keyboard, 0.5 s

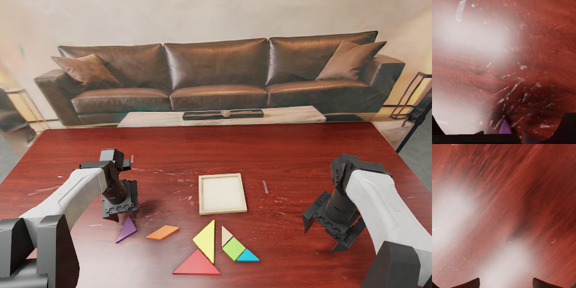R 266 615 283, 7 100 3, 64 -2 -77, 71. L -295 676 388, -7 96 26, 97 1 25, 53. Camera 702, -1 68 73, 100 1 0

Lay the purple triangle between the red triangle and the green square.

R> x1 L> f4 s1 x1
